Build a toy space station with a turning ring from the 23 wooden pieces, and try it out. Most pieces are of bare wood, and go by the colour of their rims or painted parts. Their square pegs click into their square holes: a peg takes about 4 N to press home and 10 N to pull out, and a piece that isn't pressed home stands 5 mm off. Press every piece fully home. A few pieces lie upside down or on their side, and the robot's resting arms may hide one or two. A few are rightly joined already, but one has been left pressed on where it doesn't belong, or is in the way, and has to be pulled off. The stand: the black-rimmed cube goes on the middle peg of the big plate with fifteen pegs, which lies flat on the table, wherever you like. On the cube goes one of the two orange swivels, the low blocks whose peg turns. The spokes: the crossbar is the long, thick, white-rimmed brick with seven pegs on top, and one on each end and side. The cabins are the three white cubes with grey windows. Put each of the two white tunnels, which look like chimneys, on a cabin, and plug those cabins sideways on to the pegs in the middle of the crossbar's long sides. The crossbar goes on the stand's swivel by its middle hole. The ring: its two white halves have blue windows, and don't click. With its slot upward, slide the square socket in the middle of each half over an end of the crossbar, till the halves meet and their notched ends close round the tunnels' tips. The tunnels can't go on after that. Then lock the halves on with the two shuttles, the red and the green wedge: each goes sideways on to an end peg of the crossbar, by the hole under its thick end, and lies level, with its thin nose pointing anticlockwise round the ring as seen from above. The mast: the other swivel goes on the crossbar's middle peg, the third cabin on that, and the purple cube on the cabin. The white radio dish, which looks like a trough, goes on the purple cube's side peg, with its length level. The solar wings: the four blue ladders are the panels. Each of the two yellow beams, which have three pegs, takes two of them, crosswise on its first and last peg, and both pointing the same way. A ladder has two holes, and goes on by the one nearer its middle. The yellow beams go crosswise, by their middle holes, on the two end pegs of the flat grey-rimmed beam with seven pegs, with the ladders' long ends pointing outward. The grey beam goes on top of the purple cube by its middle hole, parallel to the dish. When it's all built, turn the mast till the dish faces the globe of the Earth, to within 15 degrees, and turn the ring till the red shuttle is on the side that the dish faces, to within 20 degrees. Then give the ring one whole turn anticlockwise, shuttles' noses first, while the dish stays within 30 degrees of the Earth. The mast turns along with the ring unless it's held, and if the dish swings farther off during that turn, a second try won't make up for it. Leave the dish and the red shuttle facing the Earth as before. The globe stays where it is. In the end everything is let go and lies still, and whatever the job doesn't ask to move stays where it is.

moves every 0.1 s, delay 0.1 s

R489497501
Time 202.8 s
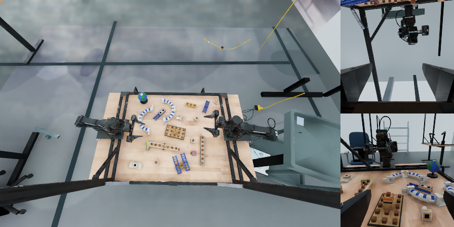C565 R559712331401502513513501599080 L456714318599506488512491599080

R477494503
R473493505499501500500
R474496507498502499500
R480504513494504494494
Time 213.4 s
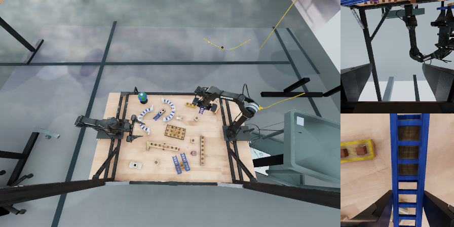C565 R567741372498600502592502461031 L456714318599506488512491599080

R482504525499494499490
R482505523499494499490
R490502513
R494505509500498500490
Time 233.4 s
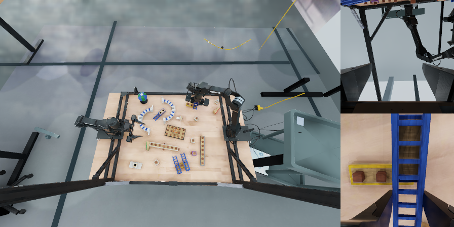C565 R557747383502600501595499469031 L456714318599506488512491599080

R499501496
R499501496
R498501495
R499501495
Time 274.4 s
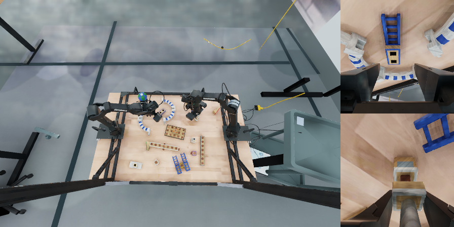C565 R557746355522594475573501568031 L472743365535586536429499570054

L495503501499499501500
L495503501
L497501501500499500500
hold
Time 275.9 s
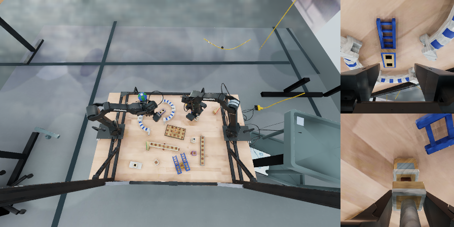C565 R558748355522594475573501568031 L470744365534587537427499569054

R500505500
R500505500
R500504500
R499505499
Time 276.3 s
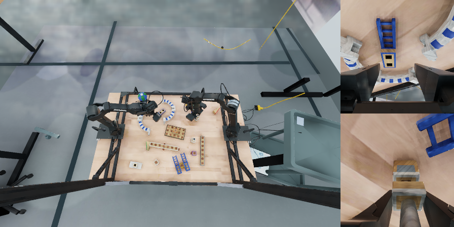C565 R558749355522594475573501568031 L470744365534587537427499569054

R500505500
R501505500
R501504500
R500504499
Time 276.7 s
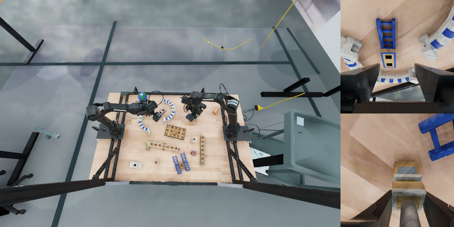C565 R558751355522594475573502568031 L470744365534587537427499569054

R500505500500500499490
R500506500
R501506500
R501505499
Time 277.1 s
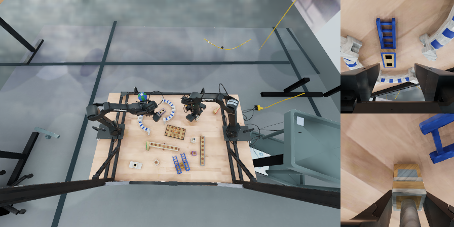C565 R558752354522594475573501568031 L470744365534587537427499569054

R500500500
R500500500
hold
hold
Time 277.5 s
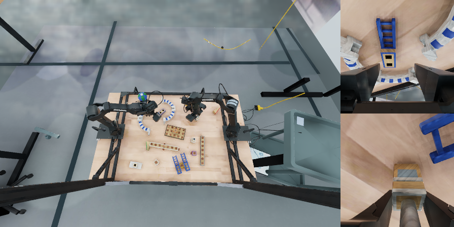C565 R558752354523594474573501569031 L470744365534587537427499569054

hold
R500500500 L509503505
R499498500500500501490 L518505509
R499499500500500501507 L523506511
L523505511
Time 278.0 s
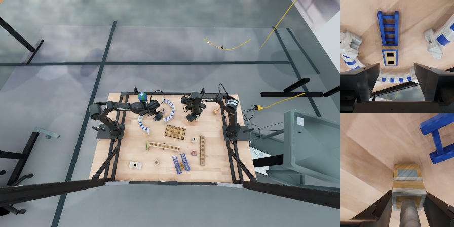C565 R558752355522594475573501569031 L475745367533587537427499568054

R500501500500500499525 L521507511
R500501499500499499524 L521507511
R499489501500500500516 L515512508
R498482502 L509515506
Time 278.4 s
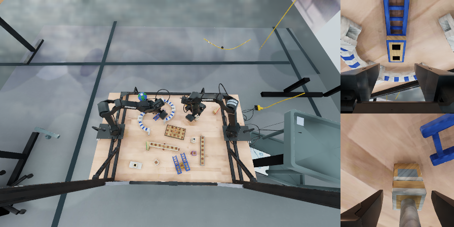C565 R557752355522594475573501569053 L483748372533587537427499568054

R498484502 L504513503
R498487501 L502510501
R499488501 L501509501
R499489502 L501509501
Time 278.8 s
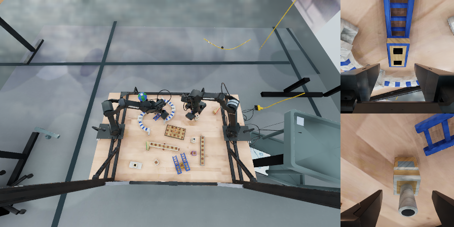C565 R557746356522594475573501568054 L485753373533587537427499568054

R499491501 L501508501
R499493501 L500507500
R499495501 L500505500
R500498500 L501504500
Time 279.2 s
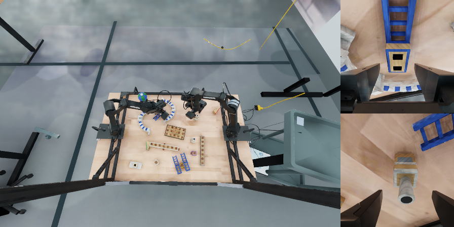C565 R556742356522594475573501568054 L485756373533587537427499568054

L501505501
L501505501
L501505500
L501504500
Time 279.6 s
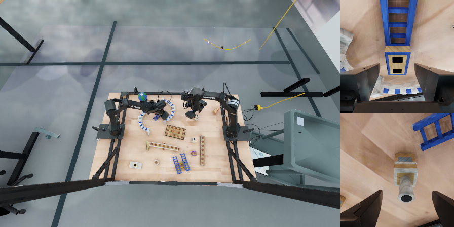C565 R556742356522594475573501568054 L485757374533587537427499568054

L500503499
hold
L499502499500500500460
L499501500500499500460
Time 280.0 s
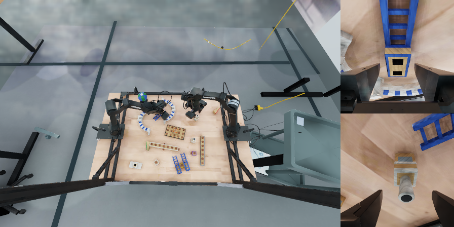C565 R556742356522594475573501568054 L485758374533587537427499568048

L500501500500499500460
L500500500500500500470
L500500500500500500470
L500500500500500500470
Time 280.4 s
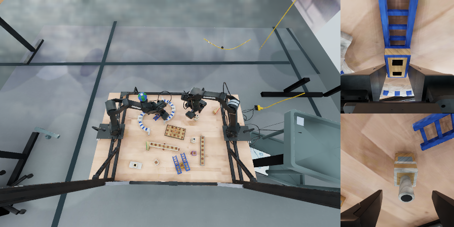C565 R556742356522594475573501569054 L485758374533587537427499568031

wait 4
R506486496503503505500 L501489500
R513472491506507510500 L501477500
R511474492508509514500 L505468501499498496490
R505483496509510515500 L507467502499497493490
R498491500508510515500 L513468503498495488490
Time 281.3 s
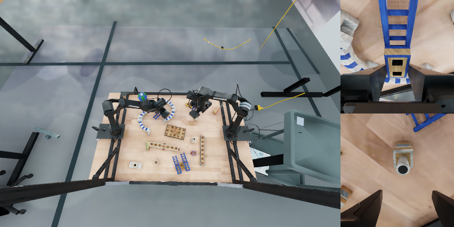C565 R560733353507598482578506562054 L487749374535586537426501567031

R494494501508510515500 L517470504497494484490
R491496503507510516500 L519472504496493482490
R489497504506510517500 L519474505495493482490
R485498506506510517500 L519475504495494482490
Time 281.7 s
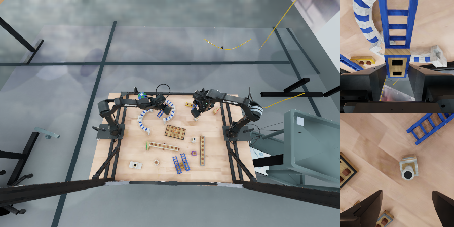C565 R557730354484599494584517552054 L493738375549579537423520560031

R484498507505510517500 L519475504495495481490
R482497508505509517500 L518477504495495482490
R481496508505509517500 L517477504495496482490
R480494508504509518500 L516479503494496482490
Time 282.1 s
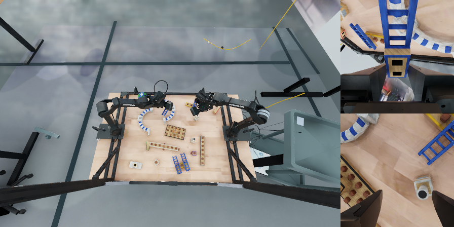C565 R551729357461592505584533543054 L501729377565567536426543552031

R480494509503508518500 L515478504494496481490
R480493509503508518500 L514479502494498481490
R479491509503507519500 L513479502494498481490
R479489508502507519500 L511480502494499482490
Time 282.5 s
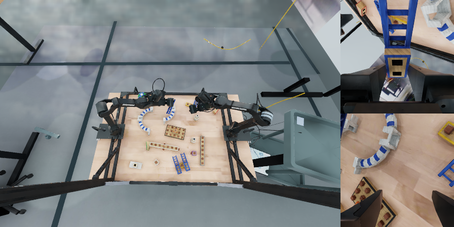C565 R542727361441579516578551536054 L507721378579551535438565544031

R479488508501506519500 L510480502494499482490
R480487507501506519500 L508481501494500482490
R481486506501505520500 L507483500494501482490
R482486506500504520500 L505484499494501482490
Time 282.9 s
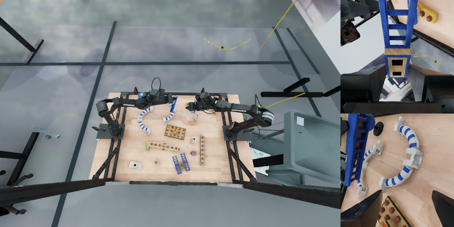C565 R534722364424561524565569531054 L512713379589532533457582537031

R483485505500504520500 L504484499494502482490
R484484504500503520500 L501487497493503482490
R486484503500502520500 L498488496494504482490
R488484503499502520500 L494494493494505482490
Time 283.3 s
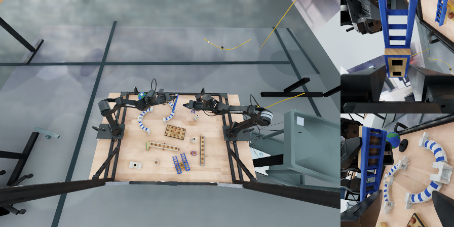C565 R527716367412537528545585529054 L513707378595511528480593530031

R489485501499501519500 L492500492495505484490
R493491500499500512500 L494501494497503490490
R495493500499500511500 L497501498499501496490
R495493500499500511500
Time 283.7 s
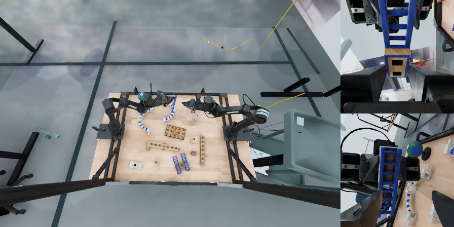C565 R523710367406517530525593528054 L511706375597495523499597524031

R495493499499500511500
R496495500499500508500
R497499500499499506500
R496500500499499507500
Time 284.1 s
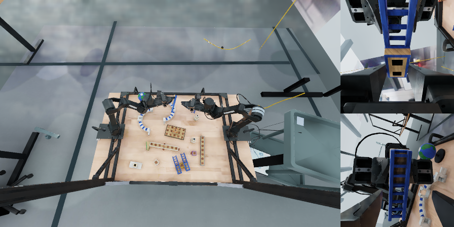C565 R521708367405504529512596527054 L511706376597494523500597525031

R495501499499499508500
R495500500499499508500
R495500500499499507500
R497501500499500504500
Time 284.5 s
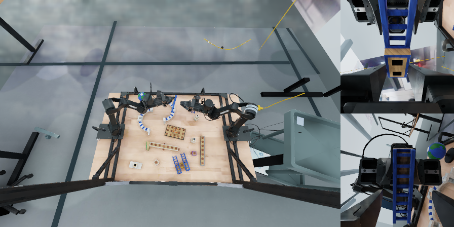C565 R519708367404495528502597526054 L511706376597494523500597525031

hold
hold
hold
hold
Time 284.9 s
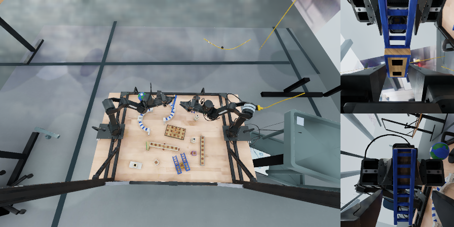C565 R519708367404492528500597525054 L511706376597494523500597525031

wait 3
R492498502501499501500
R485497504
R486496504
R489498503
R490499502
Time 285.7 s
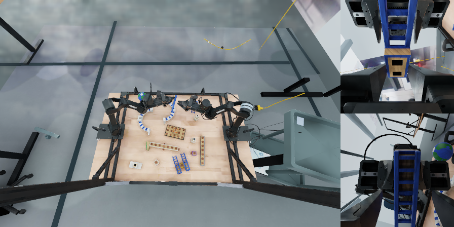C565 R514707368404491527498597526054 L511706376597495523500597525031

R491499502
R493499502
R495499502
R496499501
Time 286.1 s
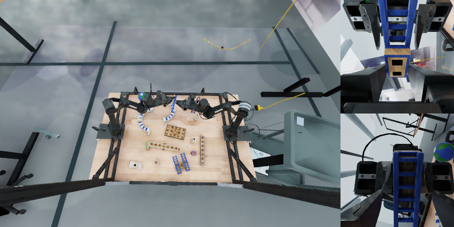C565 R511707369404491527499597526054 L511706376597495523500597525031

R496499501
R496499501
R496500501
R496500500
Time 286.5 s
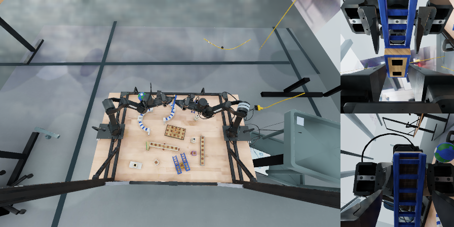C565 R509707370404491527499597526054 L511706376597495523500597525031

R498500501
hold
R500500501500500500460
R500500500500500500460
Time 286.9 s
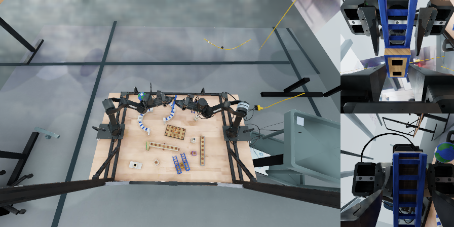C565 R508707370404491527499597526048 L511706376597495523500597525031

R500500499500500500460
R500500501500500500470
R500499500500500500470
R500499500500500500470
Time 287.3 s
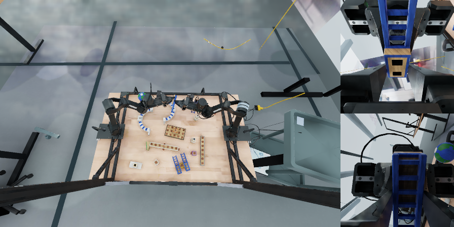C565 R508707370404491527499597526031 L511706376597494523500597525031

hold
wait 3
L501500500500500500507
hold
L500500499500500500516
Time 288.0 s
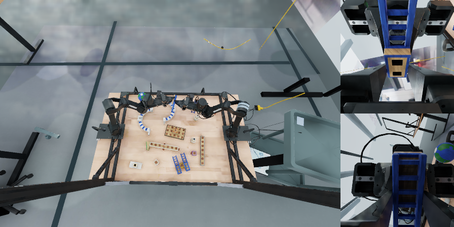C565 R508707370404492527499597526031 L511706376597494523500597525031

L500501500500500501515
L500500500500500500510
hold
hold
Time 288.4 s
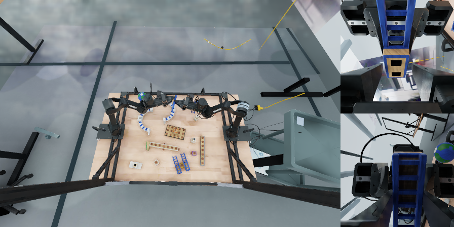C565 R508707370404492527499597526031 L511706376597495523499597525045

hold
hold
L489501498
L478502495
L473503493
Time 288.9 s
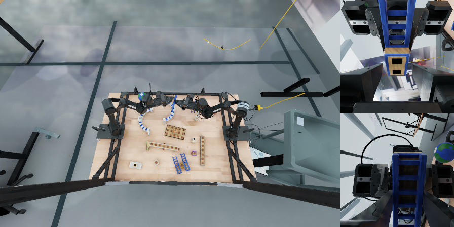C565 R508707370404492527499597526031 L508706375597495524499597525045

L473502493
R493508509498502494490 L485500481501503506500
R487514519495503488490 L497495469503505512500
R488512518496503490490 L503495471503505511500
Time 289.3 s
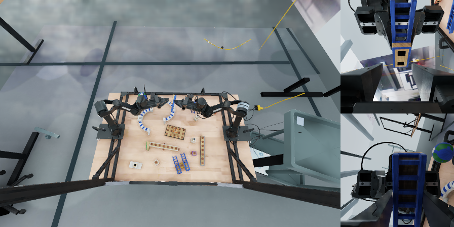C565 R507709372404497528504597524031 L500706370598499521496597525045

R490514517496503489490 L500501473504505511507
R490517518495504487490 L499504469505506512507
R493514516495503489490 L499505473504505510505
R496515515495503489490 L497507474505505510500
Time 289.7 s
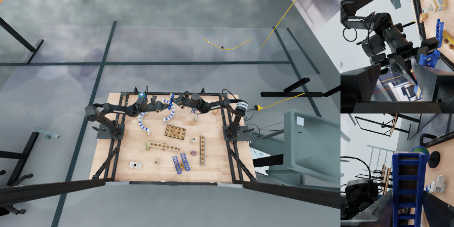C565 R503716379407516533522596516031 L500706357598514513482593532052

R496518516494504487490 L495510470506506511500
R498514513496503489490 L496508476505506509500
R501515513496503489490 L494509478505506509506
R502518514494503486490 L492511473507507511506
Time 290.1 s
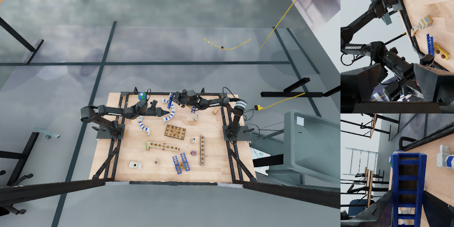C565 R502722385412532535537593508031 L498709347596526507473588540054

R501513511495503489490 L494509477505506509500
R504513510495503489490 L493510478506506509500
R506517511494503486490 L489514474507508511500
R505512509496502490490 L492510479505506508500
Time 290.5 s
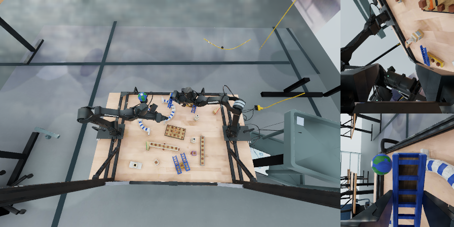C565 R504728389420549535552585499031 L495714337592539501466580550058

R508512508495503489490 L490511481506507508507
R511515509493503486490 L487513476508509510507
R517517509492504483490 L483517471510512512508
R520518508492504482490 L482517473510511512500
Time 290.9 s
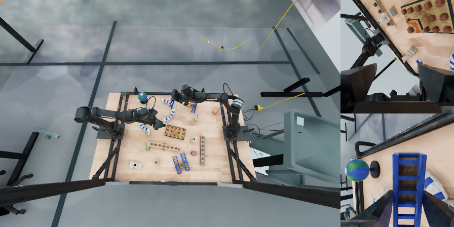C565 R508735393433566533567573489031 L490719328585552494463569562065

R521515506492503483490 L481517476510511511506
R523513505492503483490 L480516476510512511500
R525512503491503483490 L480516478510512511505
R526511501491503482490 L480516479511513510500
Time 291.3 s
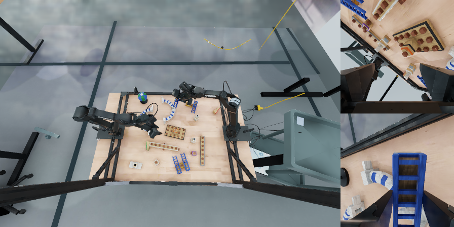C565 R518741395452584526582553479031 L482725318575565489464554577072

R528509499491502483490 L480516481511513509505
R530509498491502483490 L479515482511513510500
R530506496491502483490 L479515484510513509500
R530505495490502483490 L480515485510513509500
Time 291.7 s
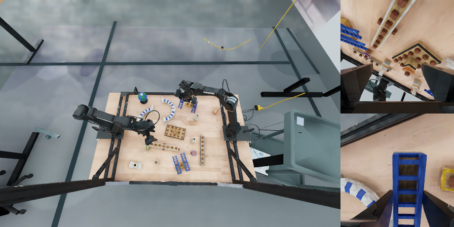C565 R529745394475595515591529470031 L474731310563577487474537589077

R531505495490502483490 L480515486511513509500
R531506494490501483490 L480514487511514509500
R518504497494501490490 L481515488511514508500
R506500499498500497490 L483515488510514508500
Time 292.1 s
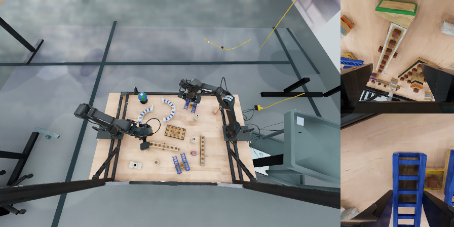C565 R541747391497600502594504466031 L466737305550585488488521597077

L484516490510513508500
L487514492509512506500
L490511493507509504500
L494509494505507503500
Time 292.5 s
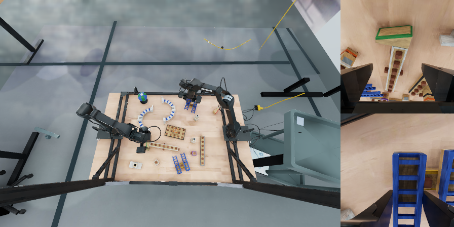C565 R542747391498600501594502466031 L460742301540591491504508600077

L496509496504505503500
L498508497503504503500
L498506497503504502500
L499505497502503501500
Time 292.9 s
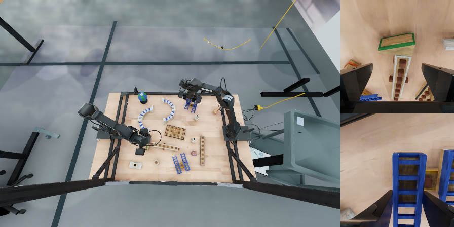C565 R542747391498600501594502466031 L458745299536593493511503599077

L498505497502503501500
L498505498502503502500
L498505499502502502500
L499504498502502501500
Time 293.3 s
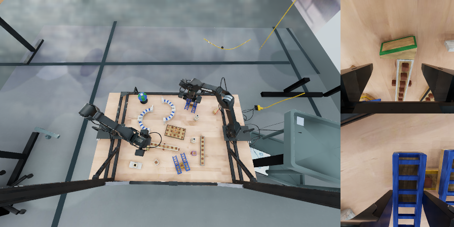C565 R542747391498600501594502466031 L458747298534594494515501599077

L500502499
hold
hold
hold
